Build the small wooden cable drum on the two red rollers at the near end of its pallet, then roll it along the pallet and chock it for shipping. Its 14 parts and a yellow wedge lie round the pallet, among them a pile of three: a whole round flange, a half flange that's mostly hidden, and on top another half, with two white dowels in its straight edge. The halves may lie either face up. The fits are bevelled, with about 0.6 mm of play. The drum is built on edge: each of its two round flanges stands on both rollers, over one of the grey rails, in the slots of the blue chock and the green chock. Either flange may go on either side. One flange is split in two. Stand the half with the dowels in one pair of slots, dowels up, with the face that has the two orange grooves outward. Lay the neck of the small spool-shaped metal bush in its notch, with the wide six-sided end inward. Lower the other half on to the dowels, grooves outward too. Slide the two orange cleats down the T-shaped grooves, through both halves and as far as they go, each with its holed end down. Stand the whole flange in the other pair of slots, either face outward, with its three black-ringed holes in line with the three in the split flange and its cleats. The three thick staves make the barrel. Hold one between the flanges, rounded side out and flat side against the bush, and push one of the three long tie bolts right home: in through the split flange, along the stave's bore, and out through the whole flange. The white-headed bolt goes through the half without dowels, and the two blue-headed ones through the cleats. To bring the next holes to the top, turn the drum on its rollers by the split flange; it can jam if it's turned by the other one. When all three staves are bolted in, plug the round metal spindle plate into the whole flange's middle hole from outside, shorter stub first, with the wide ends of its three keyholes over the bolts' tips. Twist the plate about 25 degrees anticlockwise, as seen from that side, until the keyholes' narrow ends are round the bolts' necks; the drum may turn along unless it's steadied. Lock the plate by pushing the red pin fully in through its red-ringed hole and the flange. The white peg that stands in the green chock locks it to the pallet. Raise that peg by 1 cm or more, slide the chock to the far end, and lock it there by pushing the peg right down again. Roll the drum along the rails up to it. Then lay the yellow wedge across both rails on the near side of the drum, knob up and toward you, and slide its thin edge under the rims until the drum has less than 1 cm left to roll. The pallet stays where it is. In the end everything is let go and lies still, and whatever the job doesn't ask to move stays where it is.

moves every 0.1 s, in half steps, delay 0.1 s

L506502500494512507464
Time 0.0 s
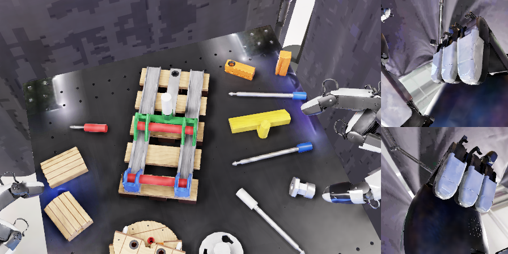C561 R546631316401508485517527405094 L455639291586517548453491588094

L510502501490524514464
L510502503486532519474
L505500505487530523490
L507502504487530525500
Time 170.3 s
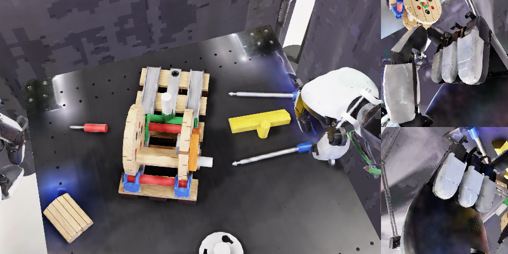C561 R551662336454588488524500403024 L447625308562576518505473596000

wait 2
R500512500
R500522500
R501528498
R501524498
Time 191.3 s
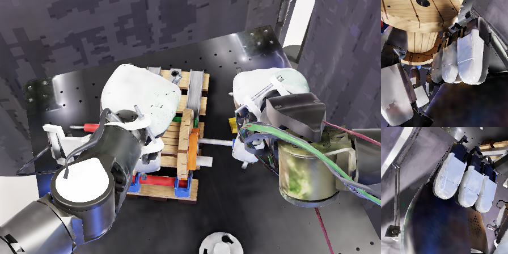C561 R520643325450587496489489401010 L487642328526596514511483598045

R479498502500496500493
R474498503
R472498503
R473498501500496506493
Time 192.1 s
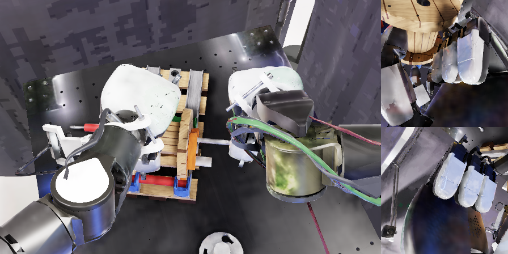C561 R520644325453588496488489401010 L487642328525596514511483598045

R475496499502494509493
R475496499502494509493
R475496499502494509493
R475496499500494508493
R475496499500494508493
R475496499502494509493
R475496499502494509493
R475496499502494509493
R482500497507496506494
R487502494512498503494
R481498495515496504494
R472496494515492504494
R474496495511492505494
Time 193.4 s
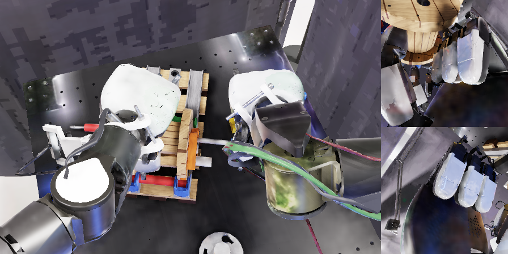C561 R520644325454589504487498401010 L487642328525596514511483598045

R477498500493494509494
R479496507479494509494
R479496507478494511494
R477498500491496510494
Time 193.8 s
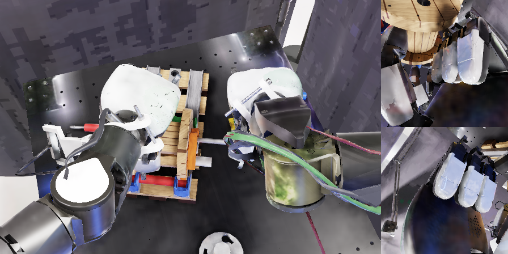C561 R520644325454588495489489401010 L487642328526596514511483598045

R476500496502496509494
R478500498502496507494
R478498498502496507494
R476498497500496508494
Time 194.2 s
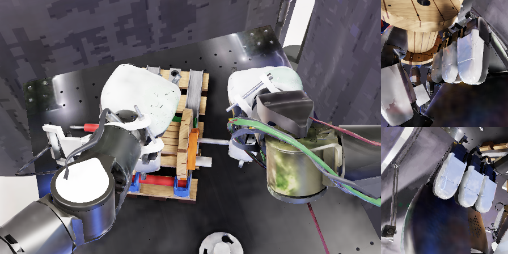C561 R520644325453588496488489401010 L487642328525596514511483598045

R476498497500496508494
R478498498500496508494
R478498498500496506494
R478498498500496506494
R478498498500494508494
R478498498500494508494
R478498498500496508494
R478498498500496506494
R478498498500494506494
R476498497500494508494
R486500498500496506494
R494500500501498504494
R499500502
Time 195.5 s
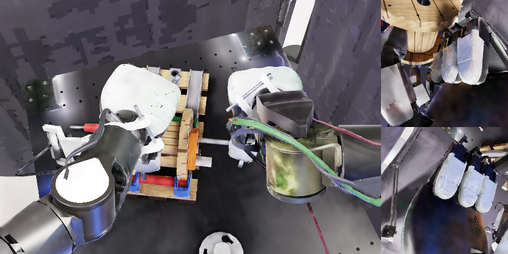C561 R520644325453588496488489401010 L487642328526596514511483598045

R503498503501500502494
R509498505
R507500504501500498494
R513500504
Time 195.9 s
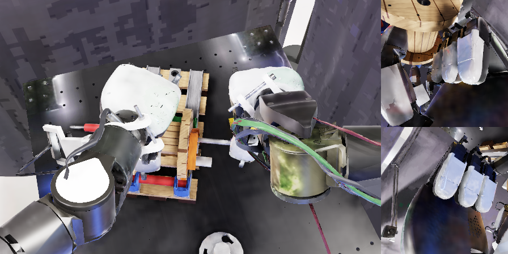C561 R520644325452587496489489401010 L487642328526596514511483598045

R517500505
R515500504500502500524
R513500504501502498524
R513500504501502498517
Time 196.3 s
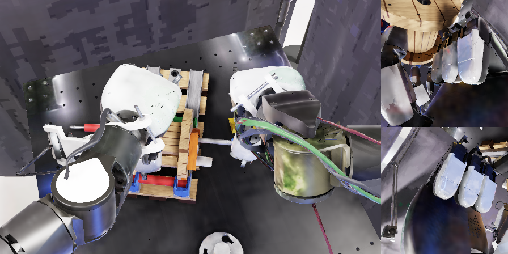C561 R520644325451587495490489401017 L487642328526596514511483598045

R511500505501502498511
R511500505501502498508
R511500505501504498506
R509500505501502498505
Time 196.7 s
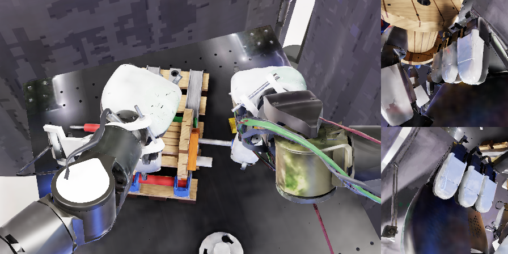C561 R521644325452587495490489401023 L487642328526596514511483598045

R505500504500502500505
R502500501500502500505
R502502501
hold
